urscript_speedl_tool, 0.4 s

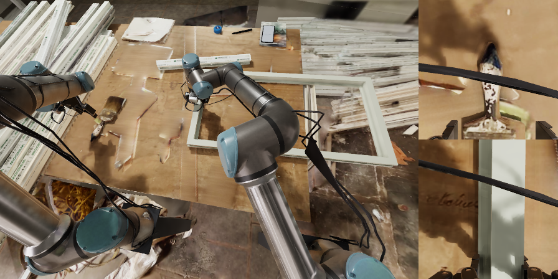R -120 831 612, -1 100 0, -99 -1 13, 44. L -697 745 517, 0 100 0, -95 0 30, 87. Camera 859, -7 90 42, 100 8 0

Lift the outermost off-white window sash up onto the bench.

speedl(in_tool([0.000, 0.001, 0.010, 0.00, 0.00, 0.00]), a=5) # right
rq_move(242) # right
speedl(in_tool([0.000, 0.000, 0.000, 0.00, 0.00, 0.00]), a=5) # left
rq_move(1) # left
